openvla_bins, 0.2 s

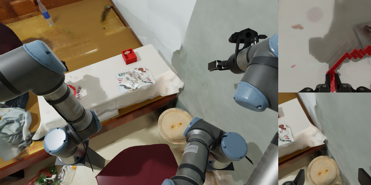R 341 -98 670, 0 2 100, 100 2 0, 87. L -528 -45 1104, 2 51 86, 69 62 -38, 12. Camera 963, -2 -51 -86

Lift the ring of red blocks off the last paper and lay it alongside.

128 128 128 128 128 128 254 128 128 128 128 128 128 0
